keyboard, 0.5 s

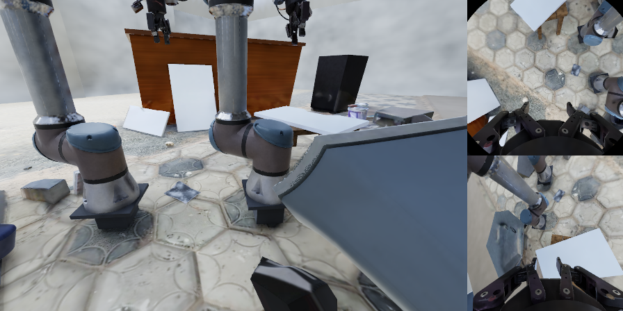R 253 -120 871, 8 91 -41, -19 42 89, 48. L -322 -114 1000, 3 100 3, -18 4 -98, 87. Camera 479, 0 40 92, 100 0 0

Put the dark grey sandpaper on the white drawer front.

R> a8 f14 w14
